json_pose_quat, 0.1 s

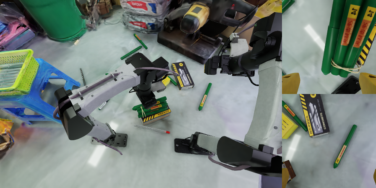R 273 -268 310, 49 2 -87, 1 -100 -1, 94. L 182 43 184, 5 2 -100, -82 -57 -5, 67. Camera -69 10 712, 46 9 -89, 9 -99 -5
{"right": {"position": [0.273, -0.268, 0.310], "rotation": [0.007, -0.967, -0.006, -0.253], "gripper": 0.094}, "left": {"position": [0.182, 0.043, 0.184], "rotation": [0.018, -0.885, 0.465, -0.018], "gripper": 0.067}}

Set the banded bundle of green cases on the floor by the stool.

{"left": {"position": [0.172, 0.005, 0.175], "rotation": [0.019, -0.852, 0.523, 0.001], "gripper": 0.066}}
